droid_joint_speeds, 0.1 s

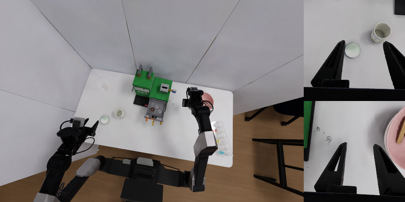R joints 15 135 -135 58 -6 7, 507 -223 138, 49 2 -87, 8 -100 2, 37. L joints 2 67 -57 29 -2 1, 264 332 242, 76 -2 -64, -2 -100 0, 58. Camera 235 -16 952, 27 4 -96, 16 -99 0

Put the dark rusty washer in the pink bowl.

[0.35, -0.16, 0.21, -0.02, -0.14, 0.20, 0.62, 0.00, 0.00, 0.00, 0.00, 0.00, 0.00, 0.40]
